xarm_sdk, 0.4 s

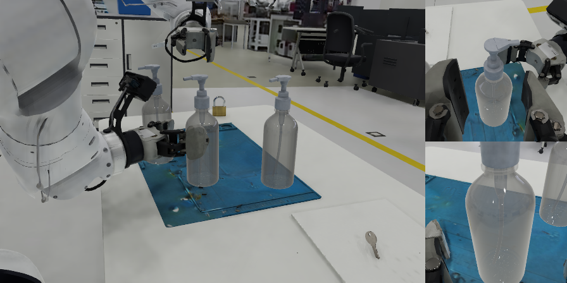R 397 -75 120, 94 35 2, 35 -94 1, 101. L 443 25 259, -19 -97 -17, -98 19 5, 51. Camera 234 -711 355, 29 89 -36, 95 -31 0
right.set_servo_cartesian([397.2, -74.9, 120.4, 14.5, -88.8, -173.9])
right.set_gripper_position(707)
left.set_servo_cartesian([442.8, 24.9, 258.6, 164.9, -80.0, -86.1])
left.set_gripper_position(356)

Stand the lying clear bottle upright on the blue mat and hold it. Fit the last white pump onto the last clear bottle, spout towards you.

right.set_servo_cartesian([359.1, -85.2, 200.8, -18.0, -88.9, -140.9])
right.set_gripper_position(710)
left.set_servo_cartesian([449.6, 45.9, 302.2, 168.7, -80.1, -89.5])
left.set_gripper_position(363)
